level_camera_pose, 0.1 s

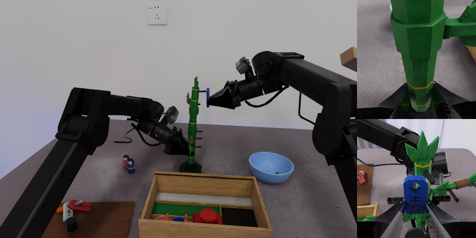R 94 220 680, -91 37 18, 19 -1 98, 24. L 39 402 709, 85 51 -11, -14 2 -99, 24. Camera 478, 0 38 93, 100 0 0
R523555420409537518519499598024 L510601427585551489486502401024

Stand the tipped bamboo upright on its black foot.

R523555420409536518519499598013 L514600428586549487484500401012
